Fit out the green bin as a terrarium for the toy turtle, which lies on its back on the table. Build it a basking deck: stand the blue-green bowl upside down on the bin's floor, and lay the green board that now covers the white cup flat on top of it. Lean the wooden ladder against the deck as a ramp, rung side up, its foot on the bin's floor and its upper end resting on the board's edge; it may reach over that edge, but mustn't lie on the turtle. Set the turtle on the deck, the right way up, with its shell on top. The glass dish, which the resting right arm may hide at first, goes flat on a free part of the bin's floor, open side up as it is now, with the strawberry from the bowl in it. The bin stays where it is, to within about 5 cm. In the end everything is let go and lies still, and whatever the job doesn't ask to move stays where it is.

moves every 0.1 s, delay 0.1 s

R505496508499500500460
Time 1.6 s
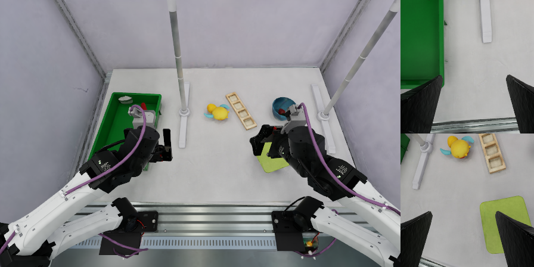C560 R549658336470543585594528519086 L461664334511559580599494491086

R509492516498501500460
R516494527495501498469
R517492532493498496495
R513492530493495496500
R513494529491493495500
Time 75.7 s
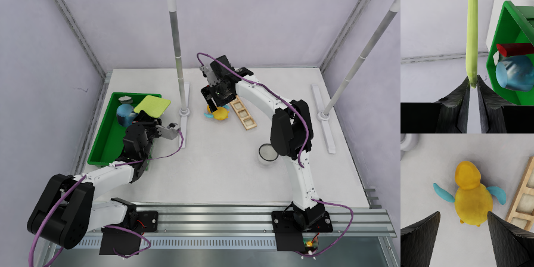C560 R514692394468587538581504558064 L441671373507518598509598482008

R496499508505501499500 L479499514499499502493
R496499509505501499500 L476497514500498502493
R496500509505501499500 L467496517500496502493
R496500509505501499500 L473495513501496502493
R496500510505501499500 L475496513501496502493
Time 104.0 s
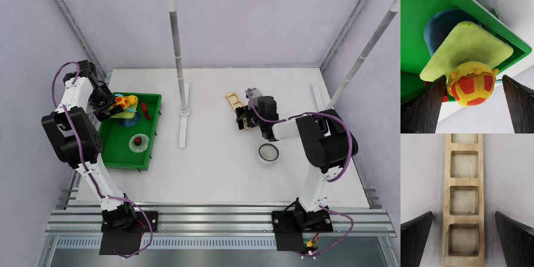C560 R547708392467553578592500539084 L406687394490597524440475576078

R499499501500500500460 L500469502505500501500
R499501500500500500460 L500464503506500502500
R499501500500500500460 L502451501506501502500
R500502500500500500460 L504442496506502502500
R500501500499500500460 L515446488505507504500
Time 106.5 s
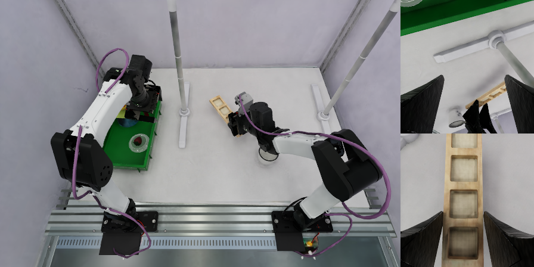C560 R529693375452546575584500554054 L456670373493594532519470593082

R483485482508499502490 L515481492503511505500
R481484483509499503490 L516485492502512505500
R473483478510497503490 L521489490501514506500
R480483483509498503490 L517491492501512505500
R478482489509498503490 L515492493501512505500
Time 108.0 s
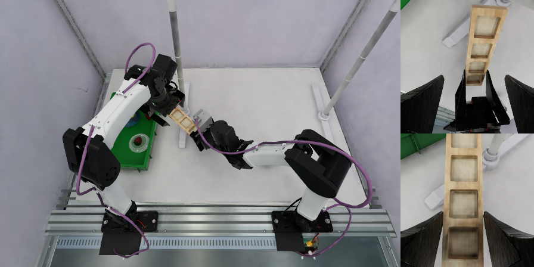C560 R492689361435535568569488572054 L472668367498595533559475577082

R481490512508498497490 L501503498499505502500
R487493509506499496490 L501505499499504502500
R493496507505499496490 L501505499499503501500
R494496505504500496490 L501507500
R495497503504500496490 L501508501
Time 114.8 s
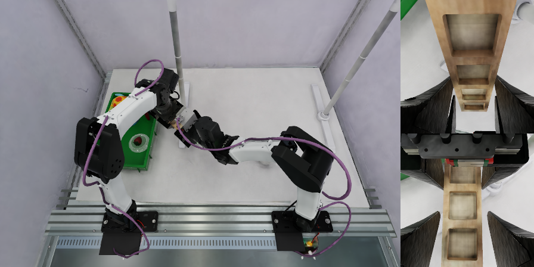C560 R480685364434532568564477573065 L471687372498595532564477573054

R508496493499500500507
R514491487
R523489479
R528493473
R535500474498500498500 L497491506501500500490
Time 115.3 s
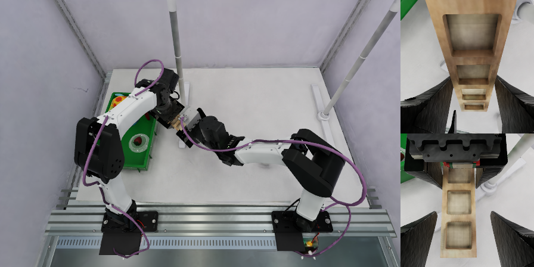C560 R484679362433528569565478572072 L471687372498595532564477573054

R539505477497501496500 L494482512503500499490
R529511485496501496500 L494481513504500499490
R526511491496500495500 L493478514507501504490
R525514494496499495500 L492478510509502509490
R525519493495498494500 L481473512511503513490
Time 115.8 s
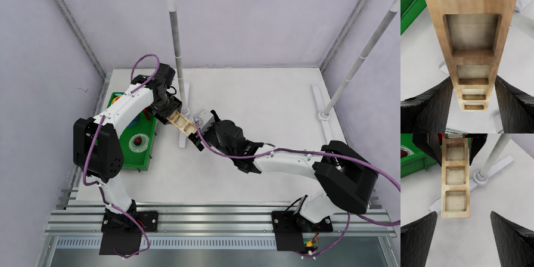C560 R495673356434526570567478571072 L468683375497594535564475573054

R520517492495497494500 L469468516512503516490
R512515491496496495500 L465465516512504516490
R506518491496496494500 L458465512511508515490
R504522491495496494500 L451468507509511515490
R502522493495496494500 L451471503507512514490
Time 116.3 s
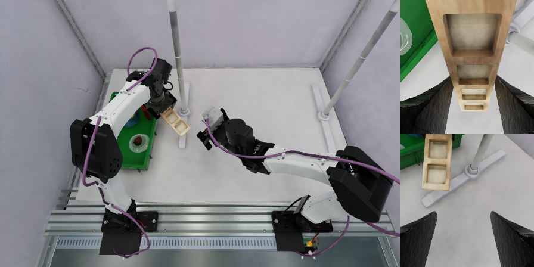C560 R501671356435526572568478570072 L459678379485590541572481566054

R502521493496496494500 L452475499505515514490
R502520494496496495500 L454481496502518513490
R501519494496496495500 L459486495501518511490
R502518495497497495500 L458487495501519509490
R501514496498498496500 L460487493501521507490
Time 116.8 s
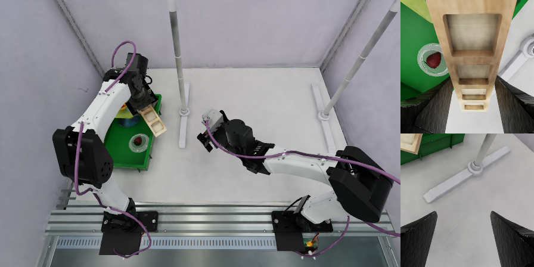C560 R501674355434529569566478572072 L440673378480588544584492554054

R501510498499499497500 L467487495501520505490
R500507500 L466488494501522504490
R500504501 L466490493501524504490
R499504501 L472492493501521503490
R499503501 L471495491501523502490
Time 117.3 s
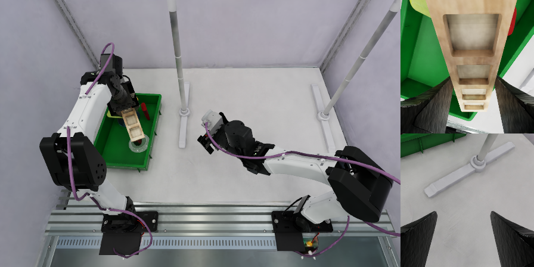C560 R502676354434532568564477573072 L422672374485589542594500534054

L471497490501525502490
L478498492501522501490
R500498501 L477505491500522500490
R500498501 L480512491499524500490
R500498501 L487513492499522499490
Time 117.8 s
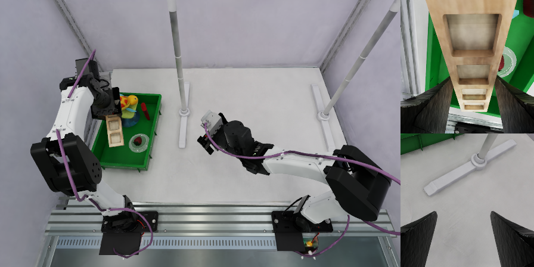C560 R502677354434533568564477573072 L411674370492591540599502515054

R500498500 L492523493499519499490
R499498500 L497530496500517498490
R499498500 L501532498500515498490
R500498500 L501530501502510498490
R500498501 L500525506505506499490
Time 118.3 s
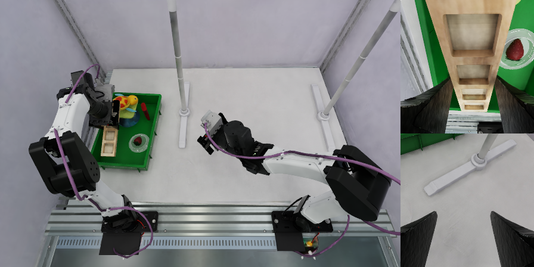C560 R502677354434533568564477573072 L408684364501594535600501496054

R500498500 L502524507505504498490
R499498500 L502521507505503498490
R499498500 L501516508505502499490
L501511509505501499490
R500498501 L502510507504501499490
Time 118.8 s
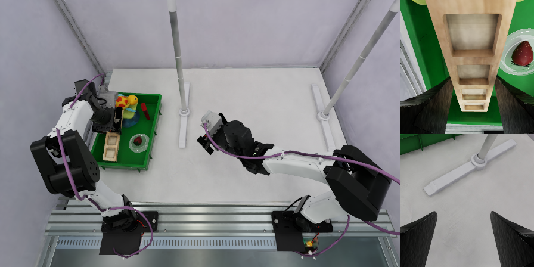C560 R502677354434533568564477573072 L407692363502594535600501492054

L502510506504501498490
L502512505503501498490
L503513504503501498490
L503513504503501498490
L503511504503501498490
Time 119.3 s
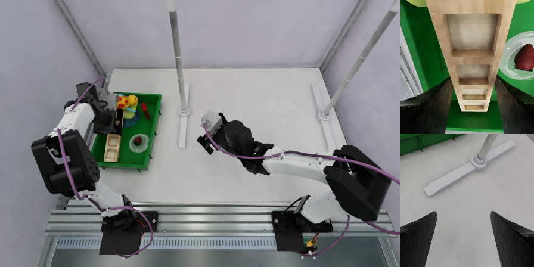C560 R502677354434532568564477573072 L407694363502593536600501492054

L503507505503501498490
L502504506503501498490
L502504506503501498490
L503504505
L503504505
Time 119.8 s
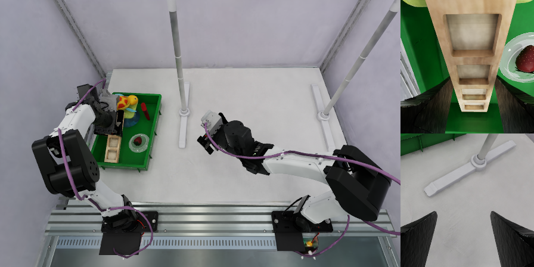C560 R502677354434532568564477573072 L407695363502593537600501492054

L503504503
L502503502
L501502501
hold
hold
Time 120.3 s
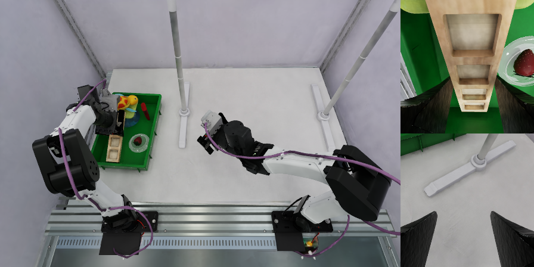C560 R502677354434532568564477573072 L408697365504592539600500491054

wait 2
L500503500
L500506500499500500490
L499509500
L499509501
L499506501
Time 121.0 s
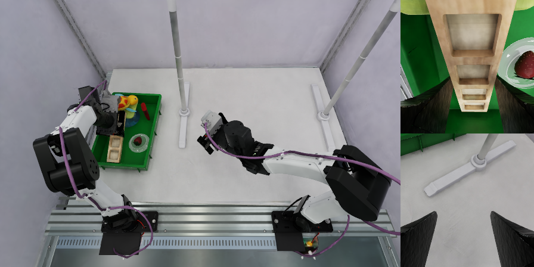C560 R502677354434532568564477573072 L408698364504592538600499491054

L499502502
hold
hold
hold
hold
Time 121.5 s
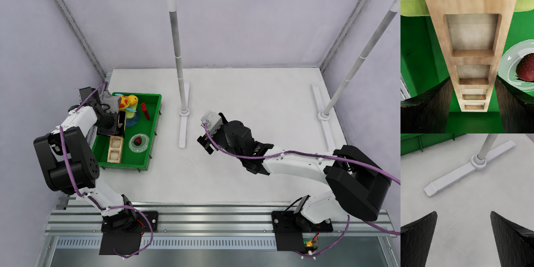C560 R502677354434532568564477573072 L408700365504592538600499491054

L500500500500500501514
L500500500499500501507
L500500499499500501516
L500499499499500500507
L498484503503500502507
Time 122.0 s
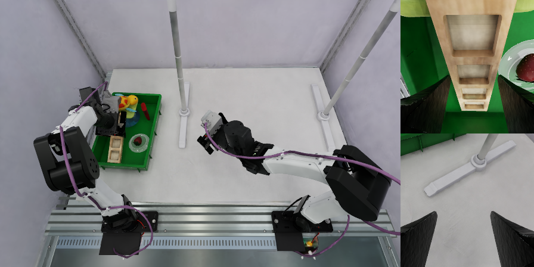C560 R502677354434532568564477573072 L408700365504592539600499491066

L496468507506500503500
L497456503506500503500
L496445500506500503500
L497435494506500502500
L499431487504500502500
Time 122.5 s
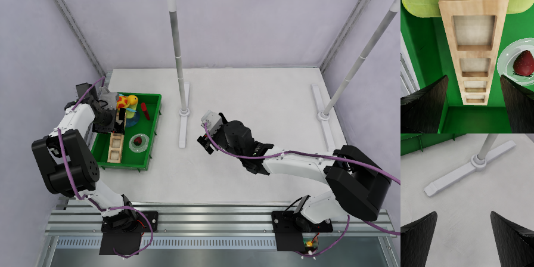C560 R502677354434532568564477573072 L407692366503591541600500491070

L500444480499499500500
L503457475495499499500
L503471476493500498500
L503478478494500498500
L502481484497500499500
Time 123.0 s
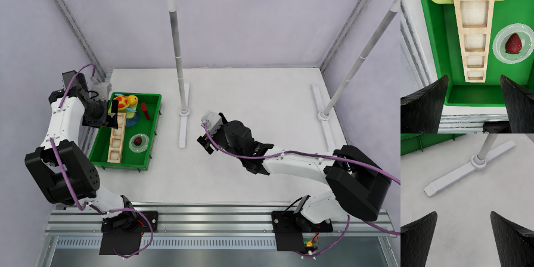C560 R502677354434532568564477573072 L407677362503592540600500491070

L501484490
L501485494
L500485497
L500484498
L499484499503500501500
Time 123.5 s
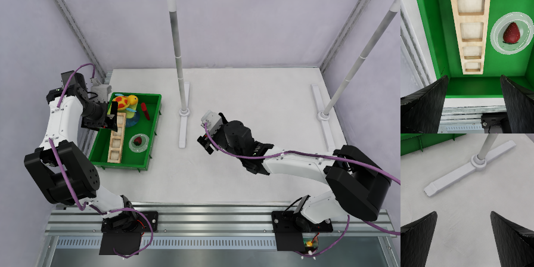C560 R502677354434532568564477573072 L408677359505593536600499491070

L499485499503500501500
L500489499
L500495499
hold
L500502500
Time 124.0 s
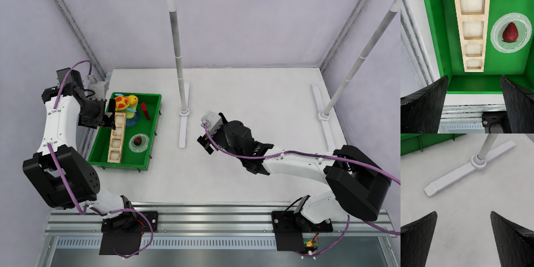C560 R502677354434532568564477573072 L407672358503592538600500491070

L500502501
L500502501
L500502501
L500502501
L500502501
L500502501
L500502501
L500502501
L500502501
L500502501
L500502501
L500502501
L500502501
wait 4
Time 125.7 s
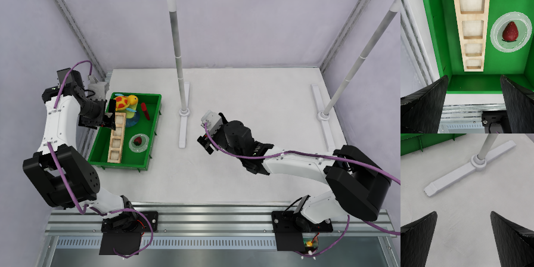C560 R502677354434532568564477573072 L407673358504592538600500491070

hold
hold
hold
hold
hold
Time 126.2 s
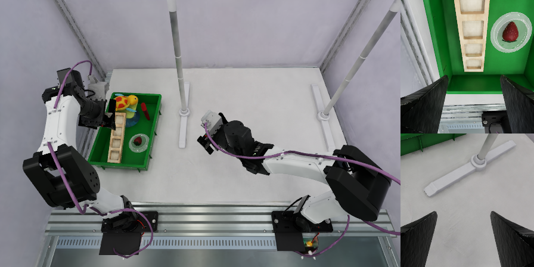C560 R502677354434532568564477573072 L407673358504592538600500491070

done
